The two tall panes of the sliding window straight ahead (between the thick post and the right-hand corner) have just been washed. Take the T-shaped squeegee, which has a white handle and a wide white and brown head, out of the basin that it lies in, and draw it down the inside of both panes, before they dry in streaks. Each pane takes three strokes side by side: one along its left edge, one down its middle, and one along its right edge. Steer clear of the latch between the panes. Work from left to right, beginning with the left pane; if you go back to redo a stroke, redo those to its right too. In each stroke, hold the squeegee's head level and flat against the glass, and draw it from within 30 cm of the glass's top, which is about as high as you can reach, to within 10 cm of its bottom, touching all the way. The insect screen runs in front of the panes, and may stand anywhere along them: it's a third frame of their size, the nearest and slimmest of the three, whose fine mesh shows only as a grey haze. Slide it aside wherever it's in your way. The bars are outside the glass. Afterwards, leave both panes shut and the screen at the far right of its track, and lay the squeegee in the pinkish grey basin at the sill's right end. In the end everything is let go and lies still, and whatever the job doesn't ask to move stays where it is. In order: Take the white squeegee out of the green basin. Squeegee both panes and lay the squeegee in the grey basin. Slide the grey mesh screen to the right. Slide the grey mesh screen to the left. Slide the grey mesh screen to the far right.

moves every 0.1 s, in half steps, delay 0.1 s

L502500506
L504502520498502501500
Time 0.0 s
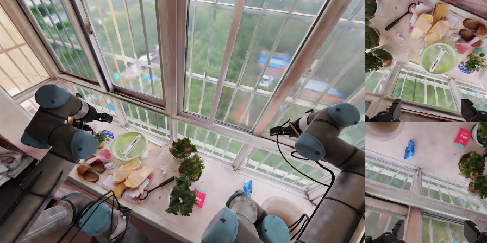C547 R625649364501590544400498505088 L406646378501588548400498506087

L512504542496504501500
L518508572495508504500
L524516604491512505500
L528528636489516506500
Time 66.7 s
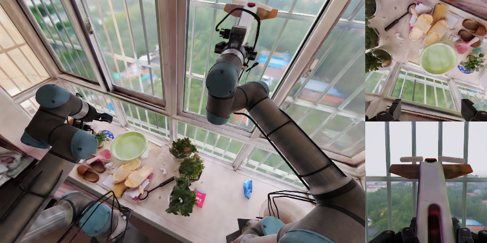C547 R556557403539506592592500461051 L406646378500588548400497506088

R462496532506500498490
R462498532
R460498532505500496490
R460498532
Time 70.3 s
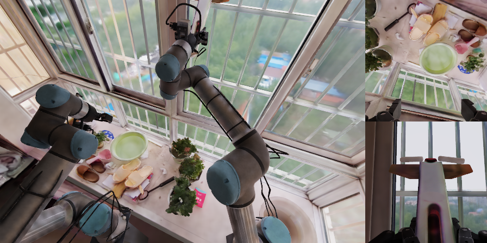C547 R521555435539488592592501461051 L406646378500588548400497506088

R501502515
R503502516
R505502515
R505502515
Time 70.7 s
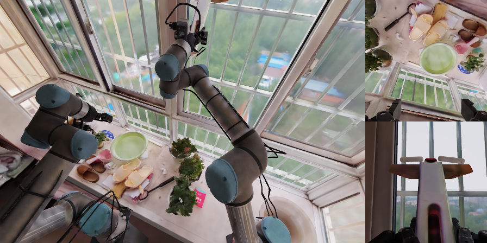C547 R521555437539488592592500461051 L406646378500588548400497506088

R504502513
R504502513
R504502511
R504502511
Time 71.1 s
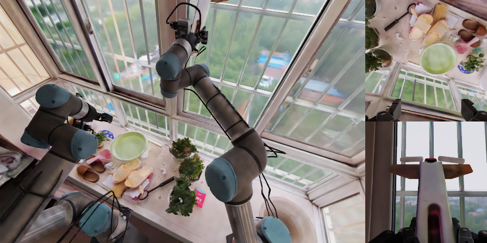C547 R522555438539488592592500461051 L406646378500588548400497506088

R503502509
R503504509
R503504509
R503504509
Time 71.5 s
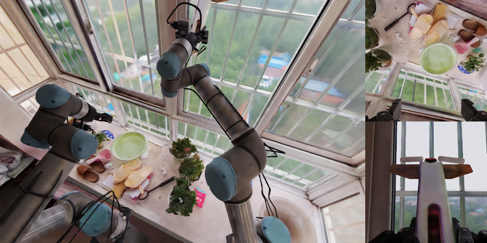C547 R522555439539488592592500461051 L406646378500588548400497506088

R504502511498500501490
R504502511
R504502511496500501490
R504502511
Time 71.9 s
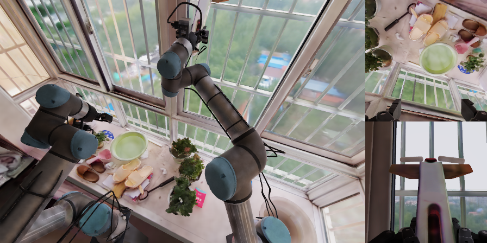C547 R523555440539489592592500461051 L406646378500588548400497506088

R501502510
R502502506
R502502506
R501504504
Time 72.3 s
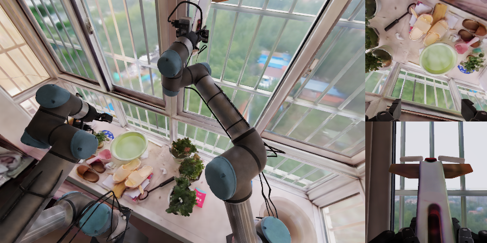C547 R523555440539490592592500461051 L406646378500588548400497506088

R501504504
R501502504
hold
hold
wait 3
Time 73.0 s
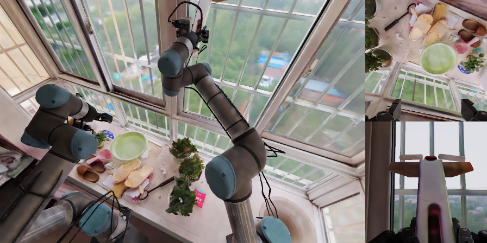C547 R523555441539490592592500461051 L406646378500588548400497506088

hold
R499512498498500501490
R499524496
R499536496496500501490
R500540494
R499544492497500503490
R499546492495500504490
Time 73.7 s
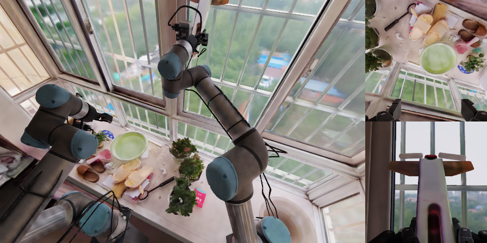C547 R523560441539492592592500461051 L406646378500588548400497506088

R499546492
R499546492
R499538492
R499538492496500501490
